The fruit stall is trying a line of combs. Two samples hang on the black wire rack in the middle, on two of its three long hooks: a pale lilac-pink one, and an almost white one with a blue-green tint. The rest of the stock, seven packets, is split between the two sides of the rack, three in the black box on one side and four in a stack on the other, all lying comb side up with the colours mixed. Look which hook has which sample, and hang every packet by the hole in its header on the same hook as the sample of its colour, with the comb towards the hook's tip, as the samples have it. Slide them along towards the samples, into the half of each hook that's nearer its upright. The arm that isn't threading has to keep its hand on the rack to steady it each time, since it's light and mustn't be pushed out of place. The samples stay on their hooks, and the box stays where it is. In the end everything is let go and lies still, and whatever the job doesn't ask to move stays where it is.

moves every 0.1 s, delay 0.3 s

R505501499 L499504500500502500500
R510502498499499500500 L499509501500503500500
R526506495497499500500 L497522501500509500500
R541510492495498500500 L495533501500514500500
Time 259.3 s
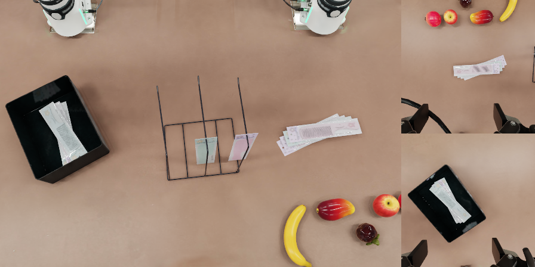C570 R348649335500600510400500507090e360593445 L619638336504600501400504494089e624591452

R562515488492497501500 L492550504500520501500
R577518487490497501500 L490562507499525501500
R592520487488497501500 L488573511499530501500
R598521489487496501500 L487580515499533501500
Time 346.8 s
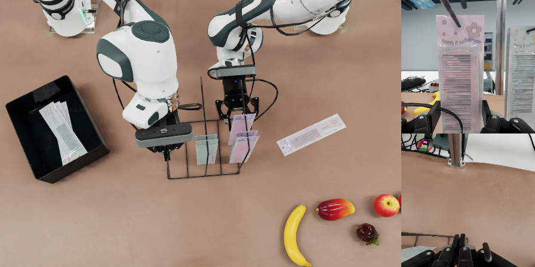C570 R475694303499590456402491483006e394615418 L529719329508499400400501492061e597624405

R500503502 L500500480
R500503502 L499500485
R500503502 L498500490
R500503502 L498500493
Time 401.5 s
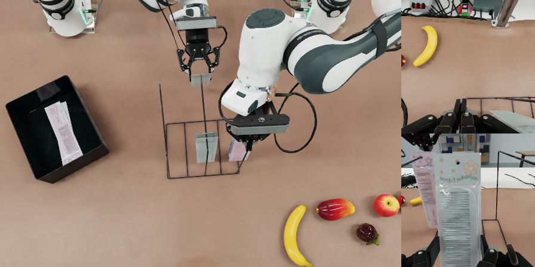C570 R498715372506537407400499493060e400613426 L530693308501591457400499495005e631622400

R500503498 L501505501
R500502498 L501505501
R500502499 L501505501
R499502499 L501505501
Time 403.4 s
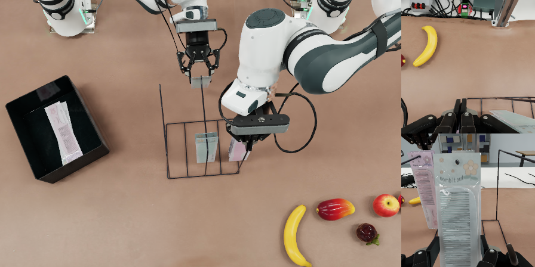C570 R498715371507537408400500493061e400614425 L530693308501591457400499495005e631622400

R502508481496500500490 L501505501
R502506478495500499490 L501505501
R503504476493501499490 L501505501
R504502476492501499490 L501505501
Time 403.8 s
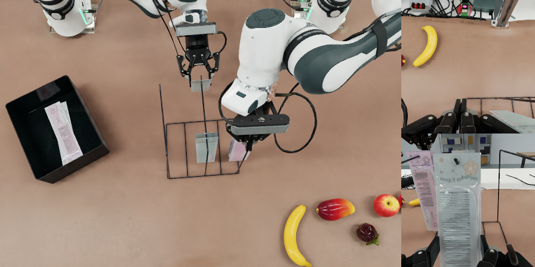C570 R498717367508535407400500492061e400615424 L530693308501590457400499495005e631622400

R504501477491502499490 L501505501
R503500478490502499490 L501505501
R503500479489502499490 L501505501
R503500479489502499490 L501505501
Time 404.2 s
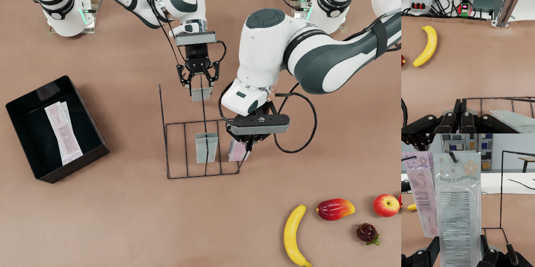C570 R498718360509531405400500491061e401618421 L530693308501590457400499495005e631622400

R503500479489502499490 L501505501
R503500478489502499490 L501505501
R503499478489502499490 L501505501
R503499478489502499490 L501505501
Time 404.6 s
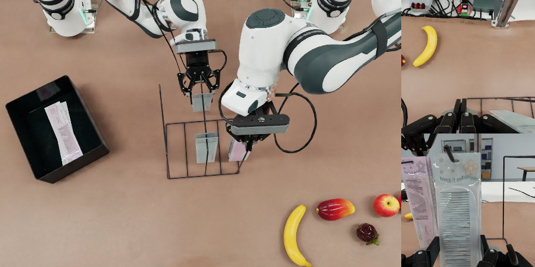C570 R499719353509522403400500491061e404622419 L530693308501590457400499495005e631622400

R503498478489502499490 L501505501
R503498478489502499490 L501505501
R503498478490502499490 L501505501
R503498478491502499490 L501505501
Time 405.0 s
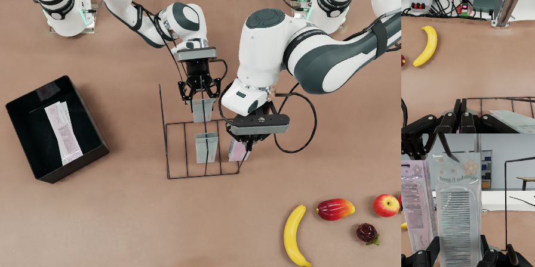C570 R499720346509513401400500491061e407626417 L530693308501590457400499495005e631622400

R504498478491502500490 L501505501
R503498478493502500490 L501505501
R503498478494502500490 L501505501
R503498478496502500490 L501505501
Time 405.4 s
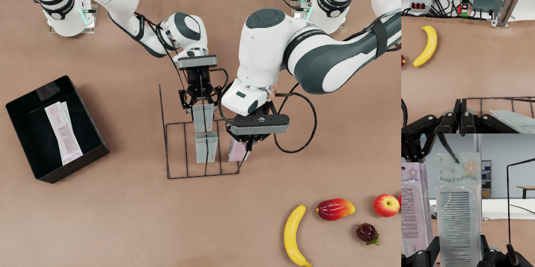C570 R500720340509506401400500491061e409630416 L530693308501590457400499495005e631622400

R504499478497501500490 L501505501
R505499477 L501505501
R505499477 L501505501
R505499476 L501505501
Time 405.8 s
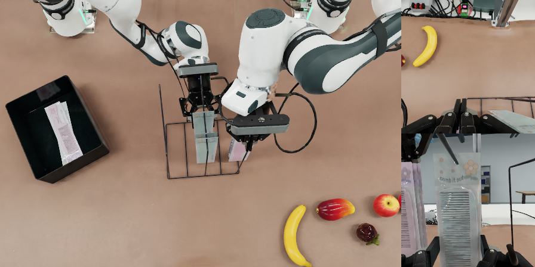C570 R500720333508502400400500492061e410633414 L530693308501590457400499495005e631622400

R504499475 L501505501
R504499477 L501505501
R504499478 L501505501
R503500483 L501505501
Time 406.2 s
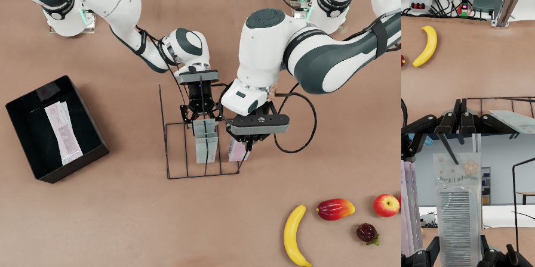C570 R501719327508501400400501492061e410635413 L530693308501590457400499495005e631622400

R503500487 L501505501
R502500491 L501505501
R502500494 L501505501
R502499496 L501505501
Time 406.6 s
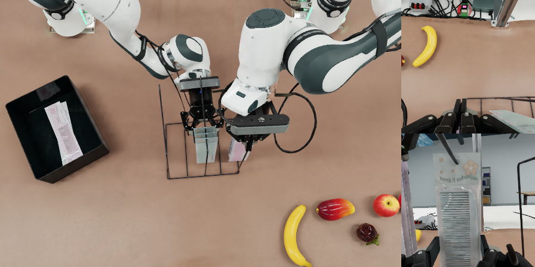C570 R501719321508501400400502492061e410637412 L530693308501590457400499495005e631622400

R501499497 L501505501
R501499497 L501505501
R501499497499501503490 L501505501
R502499498 L501505501
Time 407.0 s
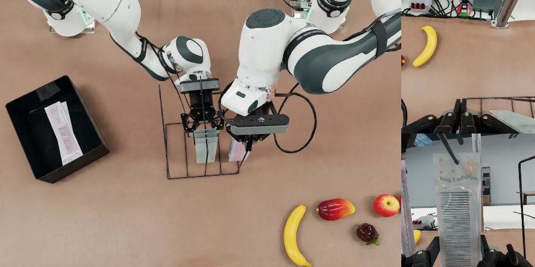C570 R501720320508501400400502492061e410638411 L530693308501590457400499495005e631622400

R502500499 L501505501
L501505501
R501500501 L501505501
R501499502 L501505501
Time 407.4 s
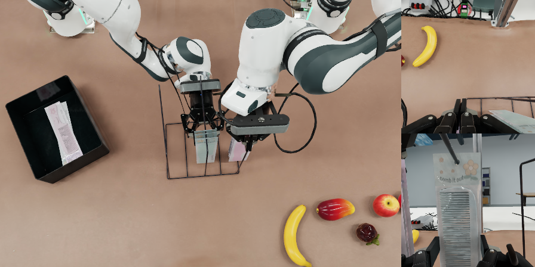C570 R501719320508500400400500492061e410638411 L530693308501590457400499495005e631622400

R501499502 L501505501
L501505501
L501505501
R500499502 L501505501
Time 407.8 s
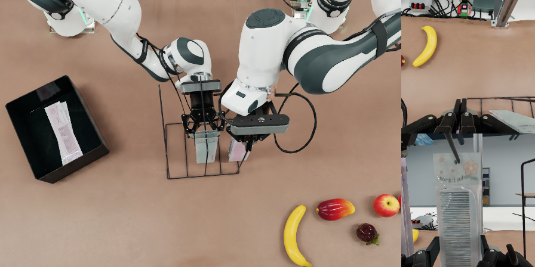C570 R501720319507500400400500493061e410639411 L530693308501590457400499495005e631622400

R500499502500500500529 L501505501
R500499502500500500529 L501505501
R500499503500500500529 L501505501
R499499503500500500520 L501505501
R496499505500501500508 L501505501
R493499508 L501505501
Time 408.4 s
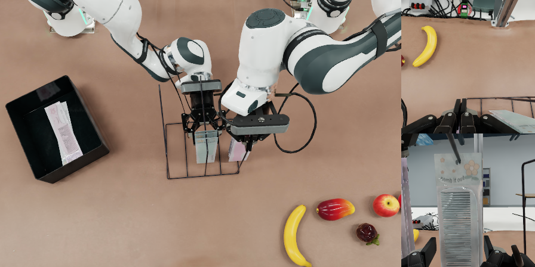C570 R502720320508500400400500492082e410639411 L530693308501590457400499495005e631622400

R487498522502502501500 L501505501
R481498535503502502500 L501505501
R464496549508503506500 L501505501
R449490559513504510500 L501505501
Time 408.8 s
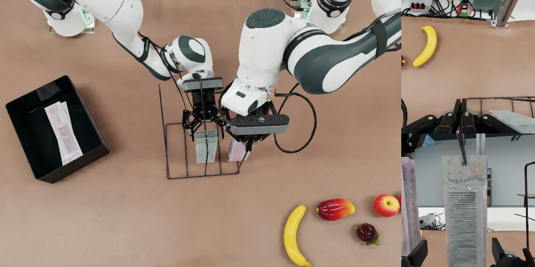C570 R504719322509500400400499491090e411637412 L530693308501590457400499495005e631622400

R429483556518504514500 L501505501
R412476551522504517500 L501505501
R400476538526503517500 L501505501
R391478529527502517500 L501505501
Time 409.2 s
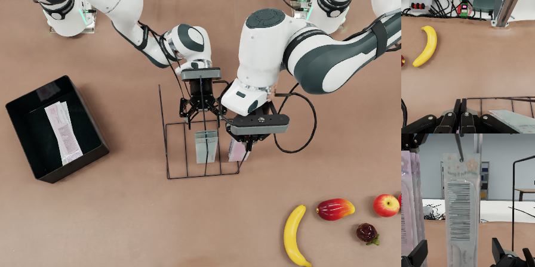C570 R497721336504510401400494495090e407629416 L530693308501590457400499495005e631622400

R388481521527501515500 L501505501
R388484519527500514500 L501505501
R391488517526500512500 L501505501
R394489515526499510500 L501505501
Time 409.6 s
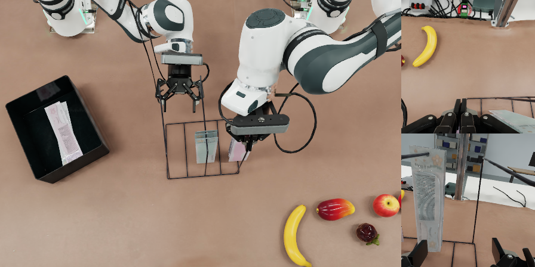C570 R477717344498534406402481495090e394611425 L530693308501590457400499495005e631622400

R398492513525499508500 L501505501
R401495510524499507500 L501505501
R409498509522499505500 L501505501
R418501508521499503500 L501505501
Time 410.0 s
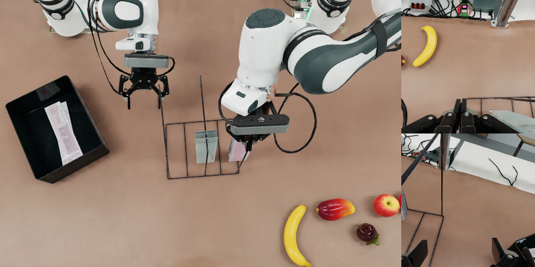C570 R446714346494563422405472484090e378596444 L530693308501590457400499495005e631622400

R428504508520499502500 L501505501
R435506508518498501500 L501505501
R440508507517498500500 L501505501
R443509507516498500500 L501505501
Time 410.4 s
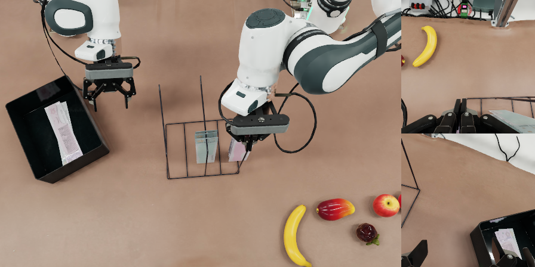C570 R425714346492577437407471477090e372592454 L530693308501590457400499495005e631622400

R445511507516498499500 L501505501
R447513507516497499500 L501505501
R445518507518496498500 L501505501
R443524506520496499500 L501505501
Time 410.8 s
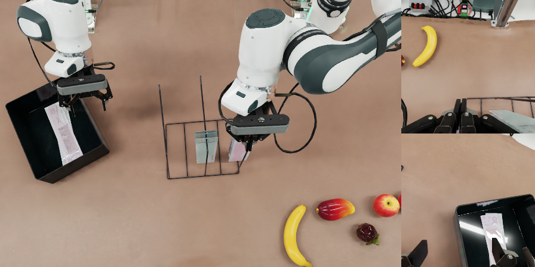C570 R408717345493588453408476469090e369591456 L530693308501590457400499495005e631622400

R441536505523496499500 L501505501
R441547501525495498500 L501505501
R449560496524495498500 L501505501
R457569492522495498500 L501505501
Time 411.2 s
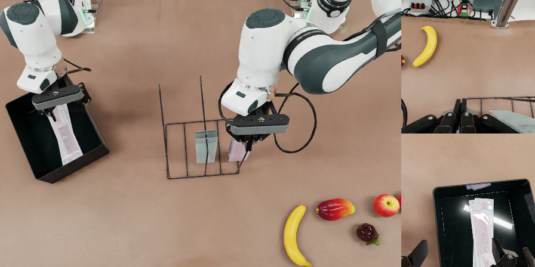C570 R392721345496595469410483460090e366592454 L530693308501590457400499495005e631622400

R469572492517497498500 L501505501
R479572494513498498500 L501505501
R487561497509500498500 L501505501
R492550497506501498500 L501505501
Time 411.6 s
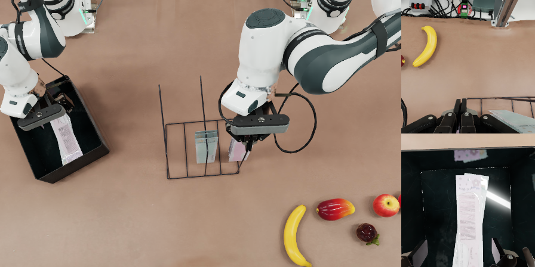C570 R376735345498599490413494452090e365595441 L530693308501590457400499495005e631622400

R496534498503502498500 L501505501
R497522498 L501505501
R498511499 L501505501
R498505500 L501505501
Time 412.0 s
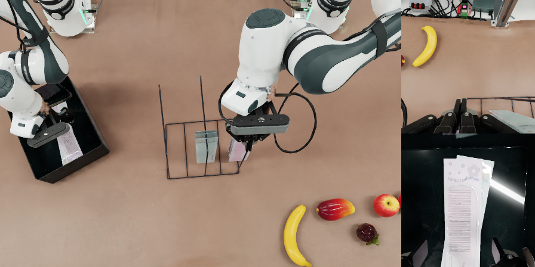C570 R372753344498600500414499449090e366602425 L530693308501590457400499495005e631622400

R497502501 L501505501
R497501502 L501505501
R497502503 L501505501
R497502503 L501505501
